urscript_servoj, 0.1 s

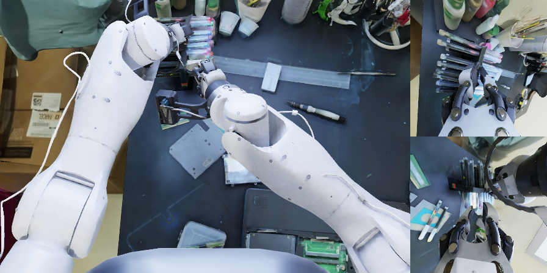R joints -34 -73 25 -77 -106 -28 34, 589 24 158, 71 38 -59, 59 14 79, 21. L joints 25 -97 -74 -30 45 21 -44, 684 60 138, 55 -30 -78, 21 -85 48, 0. Camera 185 -5 1017, 28 1 -96, 4 -100 0
servoj([-0.5914, -1.2717, 0.4407, -1.3505, -1.8573, -0.4932, 0.5861]) # right
rq_move(210) # right
servoj([0.4320, -1.6941, -1.2879, -0.5200, 0.7925, 0.3666, -0.7608]) # left
rq_move(255) # left

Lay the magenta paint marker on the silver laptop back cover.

servoj([-0.5641, -1.2986, 0.4224, -1.2788, -1.8829, -0.4802, 0.5407]) # right
rq_move(208) # right
